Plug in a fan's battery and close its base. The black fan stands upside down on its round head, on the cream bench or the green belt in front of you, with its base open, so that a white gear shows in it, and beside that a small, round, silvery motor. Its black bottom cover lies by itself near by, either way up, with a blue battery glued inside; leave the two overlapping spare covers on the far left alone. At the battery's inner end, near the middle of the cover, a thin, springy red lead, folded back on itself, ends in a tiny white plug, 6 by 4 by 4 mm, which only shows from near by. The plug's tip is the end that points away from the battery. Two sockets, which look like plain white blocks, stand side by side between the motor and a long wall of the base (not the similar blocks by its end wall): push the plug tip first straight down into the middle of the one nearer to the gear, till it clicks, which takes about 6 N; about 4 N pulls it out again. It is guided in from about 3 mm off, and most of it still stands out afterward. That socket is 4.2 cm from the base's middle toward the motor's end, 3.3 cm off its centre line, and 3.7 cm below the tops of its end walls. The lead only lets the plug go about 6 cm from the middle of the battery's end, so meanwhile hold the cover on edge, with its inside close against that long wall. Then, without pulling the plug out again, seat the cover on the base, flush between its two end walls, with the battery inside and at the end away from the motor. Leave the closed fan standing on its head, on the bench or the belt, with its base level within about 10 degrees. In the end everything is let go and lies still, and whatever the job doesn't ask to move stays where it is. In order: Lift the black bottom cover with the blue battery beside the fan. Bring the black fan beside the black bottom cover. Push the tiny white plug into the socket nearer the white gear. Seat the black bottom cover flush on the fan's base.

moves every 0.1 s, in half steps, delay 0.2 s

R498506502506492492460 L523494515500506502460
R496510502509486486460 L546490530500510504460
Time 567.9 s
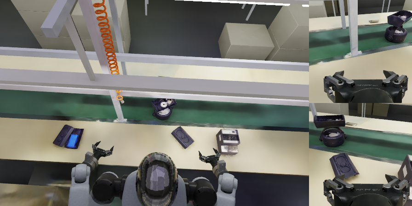C558 R595810349487557581598496519102e579773201 L422810355527556578594499467102e415764207

R496524498513476475460 L583476552502518508460
R494528502518468465460e537464488 L605472565503524512460e398520591
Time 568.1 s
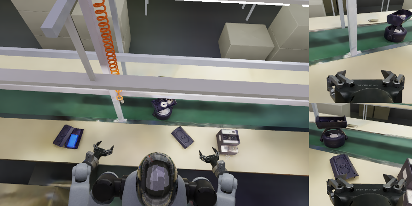C558 R594810349486554583597491522084e579772201 L425810357528557577594500465084e413765209

R492536500518466465467e542468492 L618464572505526512460e382518620
R492538498518466465479 L620470568503526512472
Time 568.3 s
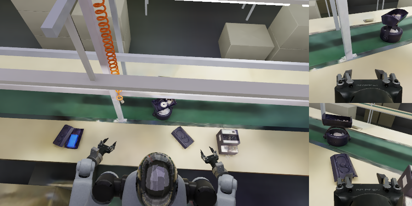C558 R594811350483550585593479531057e581770200 L433808363531558575591504460056e406768216

R496536500520466463492 L618470568505528512487
R494534502520466463500 L613478564503528514500
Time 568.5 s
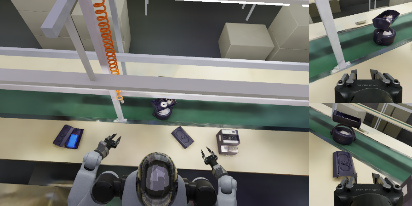C558 R592814350479546586584464540035e585767199 L444804370535558573587508452031e392768230

R494534504520466465500 L608482569501524512500e413426729
R494532506520466465500 L604484569501524514500e457436722
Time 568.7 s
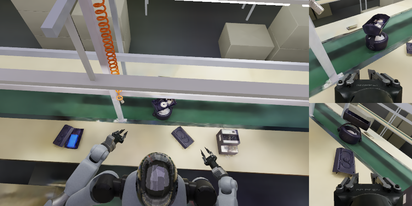C558 R592817350475543587576453545031e587767199 L454801376539559571583511446024e380764244

R496532506520468465500 L602490573503524516500
R494532508522468465500 L612494578503526516500e521446713
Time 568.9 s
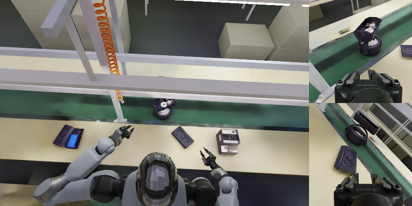C558 R590820351468539586559437551030e591768202 L468799384544560567576515437023e370756272

R493534510522466465500 L623498592503526518500e541430726
R491534510520466465500e540514532 L633500603503528522500e566422733
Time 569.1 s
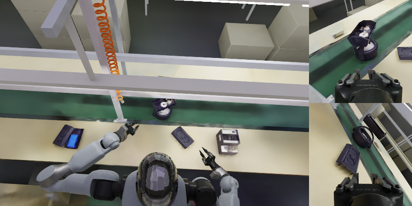C558 R589823351462537585543426551030e593770204 L477797389547561564572517432023e369753287

R489536515522468465500e546510536 L642508613505530524500e590420730
R485540515520466465500 L640514617507530526500e609422713
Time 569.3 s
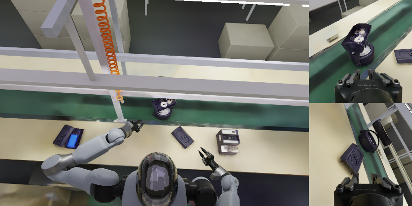C558 R588827352457535583526417549030e595772207 L487797394550562561567518428023e372751302

R477552523520466465500 L630520616507528524500e619436678
R472556535522466465500e561510561 L605522601505520516500
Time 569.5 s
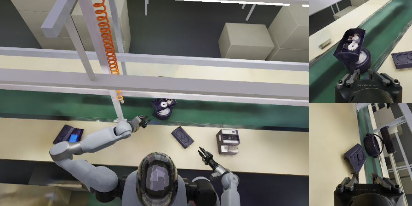C558 R587829353453535581513412545030e599773210 L496797400552563558561520424023e377748316

R469552530517472471500e559504555 L570526571501510510500
R477542525511480479500 L555516551500508508500
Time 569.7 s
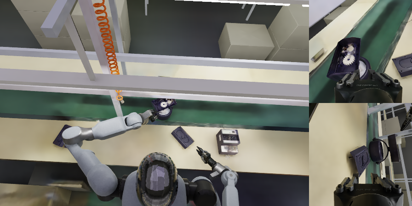C558 R584836356446535577492407537030e604775216 L515799413554566553548528417023e392740338

R489524513505488490500 L524508531500504504500e533474528
R498508504e517494511 L503504514e511476511
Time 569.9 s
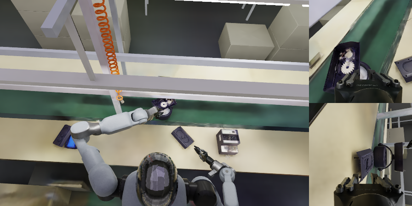C558 R582841359443536574480407530030e609776221 L523801419554567551543529415023e400739345

Re512490503 L492504506
L496502502
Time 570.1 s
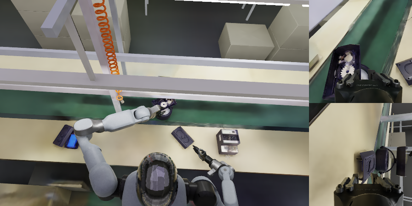C558 R581842360441537572476407528030e611776223 L525802421554568550542530414023e403738347

hold
hold
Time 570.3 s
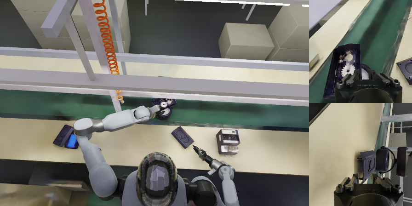C558 R581843360441537572475407528030e612776224 L525802421554568550542530414023e403737347

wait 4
R487508517 L506508510
R476516531498502500500 L513514517
R472514537e530500535 L517518517502500502500
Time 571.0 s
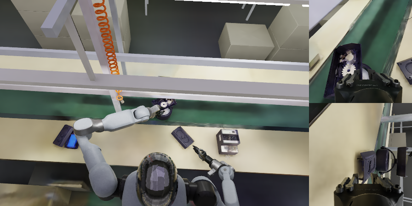C558 R580843360441537572476407528030e612776224 L524802422553568550542530414023e403737348

R474508535e542488538 L515522515e525472519
R473510527 L513522511e523462521
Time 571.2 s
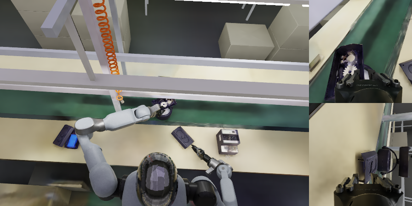C558 R579845362442538572476407529030e611778225 L525803424553568551543530415023e404737348

R473510529 L509514516
R479494529e528492533 L511514513
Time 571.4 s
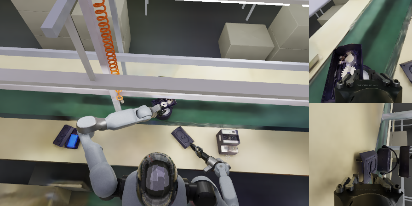C558 R575846366442537572476407529030e616776230 L527805425553568551542530415023e407734350

R483480527e540476530 L514518509
R485468519 L512520507e525476515
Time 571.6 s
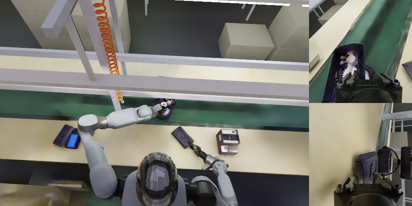C558 R573847369442537572477407529030e617777232 L528806427553568551543531415023e409733352

R483460517 L514522507e527470517
R485452517e527474513 L511514513
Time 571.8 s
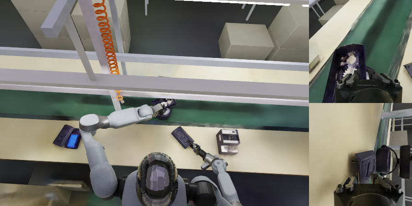C558 R572845371442538572476407530030e620775235 L529808428553568551543531415023e411732353

R487450517e531470514 L511514513
R487464511 L510514507
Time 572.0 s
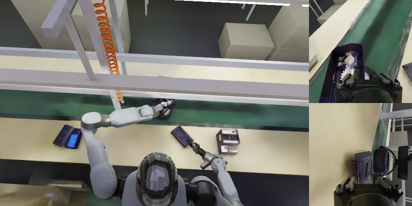C558 R570841373442538572477407530030e622774235 L530810429553568551542531415023e413729354

R488472507 L510514503e518484509
R496482506502500500469 L506510498498500500477e514482507
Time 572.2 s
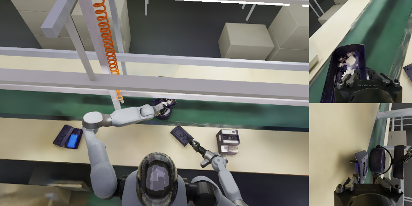C558 R570837374442538572476407529030e625771237 L531810431553568552543531415023e415729355

R498490504502500500469e508492506 L502500502500500500477
R498496502500500500479e508492506 L502500500500500500486
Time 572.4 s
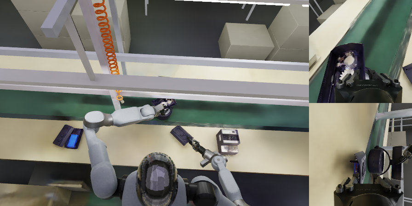C558 R569835374442538572476407529030e625770237 L532812431553568551543530415023e416729355

R498500498500498500495 L502502498500500500492
R500502498500498500495 L502502498500500500492
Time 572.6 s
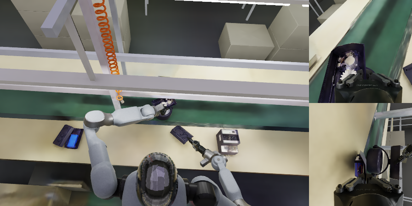C558 R569834375442537573477407528005e626770237 L532812431553568551543531415009e416727356

R500502500500498498495 L502502498500500500492
R500486500498500502495 L502496498
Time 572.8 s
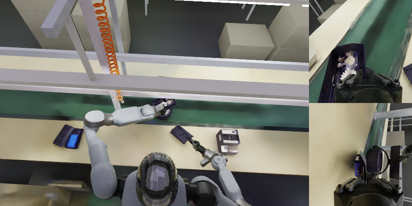C558 R569834375442537573477407529005e626769237 L532812431553568551543531415009e416727356

R502472500494502504495 L502490496
R504448500491502510495 L502480496
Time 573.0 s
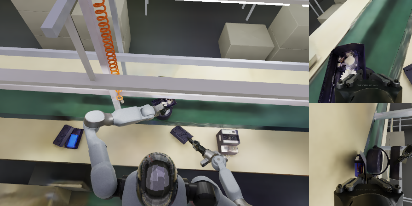C558 R569834375442537572477407529005e626769237 L532812431553568551543531415009e416727356

R504426504491502514495 L504470496e500466502
R504416506493502514495e534444506 L506462498e502460502
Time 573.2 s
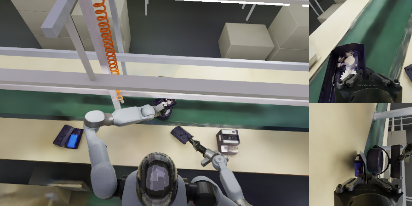C558 R569832374442539571479408533005e628767237 L532812430552568551543530415009e416727356

R502418502493502514495e534440506 L506456502
R502436500493502510495 L508466500
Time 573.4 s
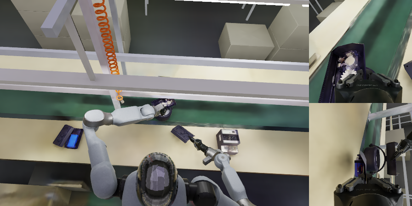C558 R570825375440538570485408537005e630763237 L531810430552569550543529415009e416724356

R500450502494502508495 L504472500
R500472502 L504478502e502478500
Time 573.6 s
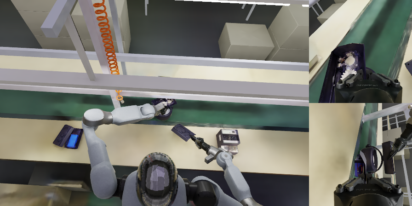C558 R570819374439538570489409540005e633758238 L532808430552569551543530415009e416722356

R498484504 L506480506e504480502
R498492502 L506484506
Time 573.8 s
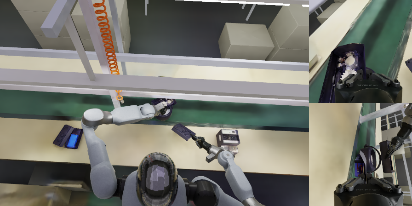C558 R570814374439539569491410543005e634755238 L531807429552569550543530415009e416721356

R498492502 L506488502
R498492504 L506486504
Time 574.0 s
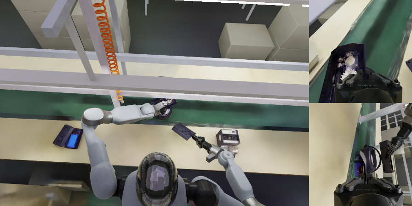C558 R571814374439539569491410543005e634755238 L531806429552569550543530415009e416719356

R498490504 L506486504
R498490504 L504490504
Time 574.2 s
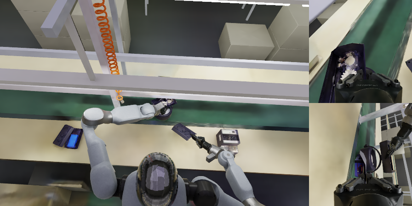C558 R571814374439539569491410543005e634755238 L531806429552569550543530415009e416719356

R498492504 L504492502
L504494502
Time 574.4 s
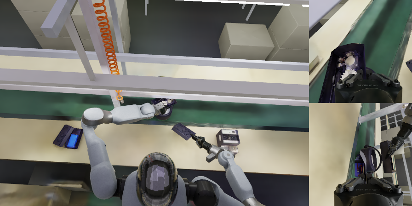C558 R570814374439538569492410543005e634755238 L532805429552569551543530415009e416719356

L502496500
L502498500
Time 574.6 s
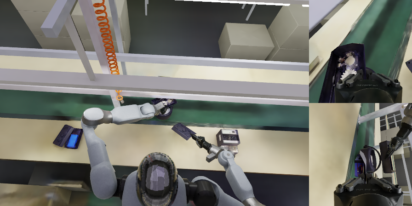C558 R570813374439538569492410542005e634755238 L532805429552568551543530415009e416719356

hold
hold
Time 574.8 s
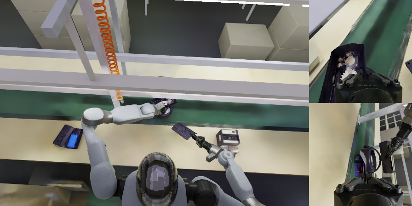C558 R570813375439538569492410542005e635754238 L532805429553568551543530415009e416719356

hold
R510490496493502510495 L495500478500512500492
R522478493483504519495 L488500457500522500492
R541468488471508529495 L472506423500536502492
R549458486464510538495 L469510397500548502492
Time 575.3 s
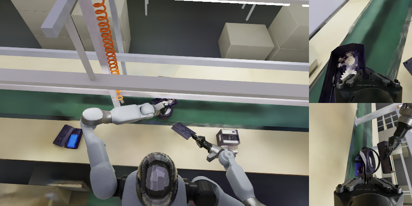C558 R570810374437536569498411546005e635753238 L532804427556567548538531413009e414718355

R545456488462510540495 L468508385498552502492
R538456492462510538495 L468508387498554502492
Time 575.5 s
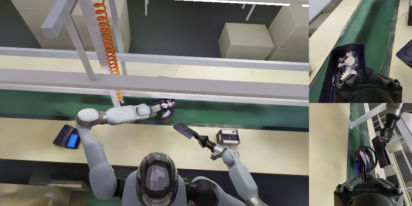C558 R574806373434535566512418555005e637749238 L530804419562567540524532408009e409715352

R526460497466510536495 L470506389498560500492e457506472
R520464501470508532495 L469508391498562500492e465518478
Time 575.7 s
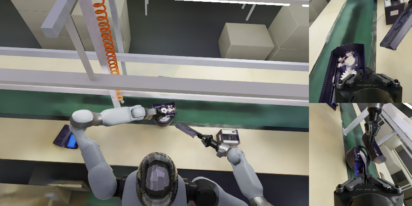C558 R577800372431534564526429566005e638745239 L527804408569568527505532405009e404713349

R514466499470508532495 L473508399498562500492
R512464501470508532495 L475506405498562502492
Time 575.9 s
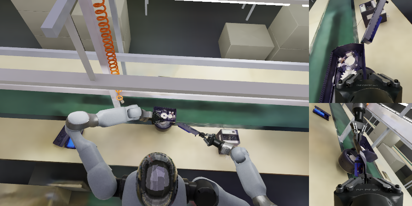C558 R579795372429532563538442572005e639742239 L525804396573568510483532407009e400713346

R508464502470506534495 L478518427498550502492
R508464504470506534495 L483530447500536500492e508526510
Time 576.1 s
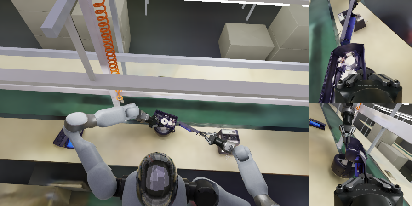C558 R580790372427530561546456577005e640741240 L523804385573568492461532414009e399714345

R508464504470508532495 L489540473498516500492e502534506
R506462504472508531495 L495540488
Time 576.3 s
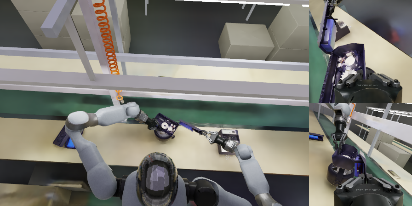C558 R580787372425528560552467579005e641740241 L522805379571568482449532420009e400713346

R504470502477506525495 L498526502
R504480502483504519495 L500516500
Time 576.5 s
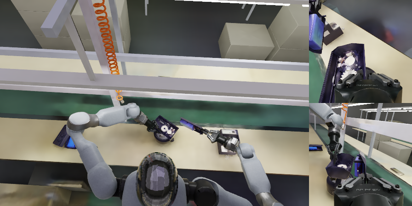C558 R581782373424524560558487580005e641739242 L521810375569568476443532425009e400717347

R504488500493502510495 L500510496498500500514
R502496498 L498508496498500502514
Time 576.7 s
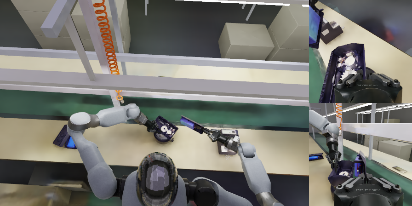C558 R581779374423523560561497579005e641739242 L521811376569568477443532424009e401718347

L498508496498500502511
L496508496
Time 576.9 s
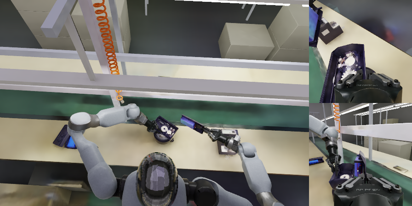C558 R581778374423522560562502579005e641739243 L521812376570568477443533425010e401719347

L494510496
L494510496
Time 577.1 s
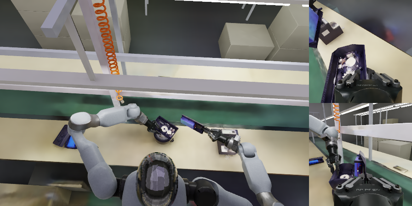C558 R581778374423522560562502579005e641739242 L521811376570568476443533425021e401718348

L494508496
R494502504 L494496492
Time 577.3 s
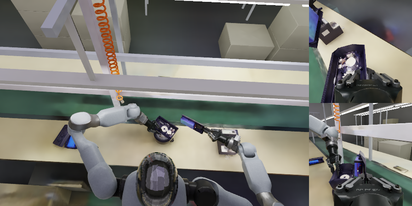C558 R581778374423521560561502579005e641739242 L521811376570568477443533425021e401718348

R488504509498500502495 L494482490
R477504517496500504495 L491456488494492498492
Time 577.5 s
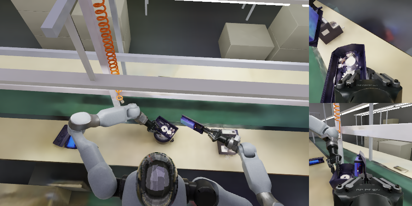C558 R581778374423521560561502579005e641739243 L521812376569568476443532425021e401718347

R469506522494500504495 L491440486490486499492e460494470
R465506522494500504495 L500444494468458494494e448516461
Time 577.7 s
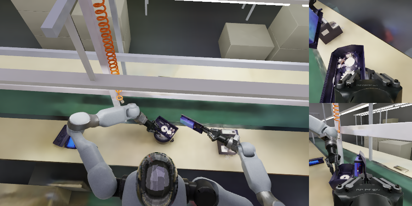C558 R581778374423521560562503579005e642738243 L520810375569568476443532424021e400718347

R463506520496500506495 L510452501447430489500
R463508520496500506495 L502470500439422491500
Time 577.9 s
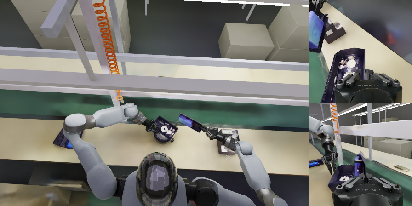C558 R577779377423521560562506578005e643736248 L519803375572566479452526416015e395717343

R463510520494500504495 L508464498441424489500
R465508520494500504495 L512462497439426485500e451544444
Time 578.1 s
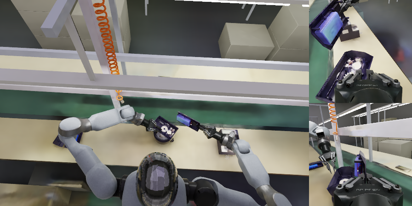C558 R574779380423520560562509578005e645733251 L519800376580559488479508402014e389720338

R463508520496498504495 L514466495437428483500e459550448
R463510518496498504495 L524468501435434473500
